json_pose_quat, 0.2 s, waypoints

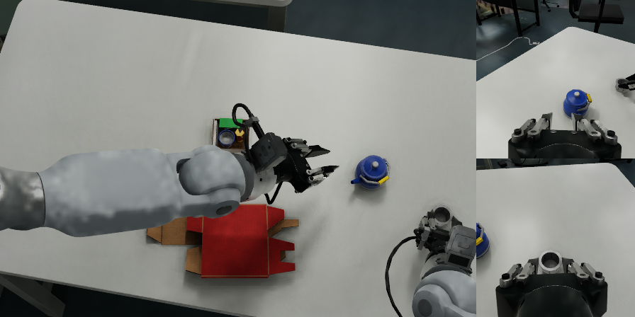R 504 -390 30, 69 -18 -70, -26 -97 0, 37. L 572 -179 96, 40 -67 -63, -86 -51 -1, 31. Camera 104 -50 1204, 38 3 -92, 7 -100 0
{"right": {"position": [0.504, -0.390, 0.030], "rotation": [0.049, 0.915, -0.119, 0.382], "gripper": 0.037}, "left": {"position": [0.572, -0.179, 0.096], "rotation": [0.211, 0.783, -0.449, 0.375], "gripper": 0.031}}

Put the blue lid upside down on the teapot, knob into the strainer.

{"right": {"gripper": 0.030}, "left": {"position": [0.566, -0.197, 0.095], "rotation": [0.219, 0.777, -0.456, 0.374], "gripper": 0.026}}
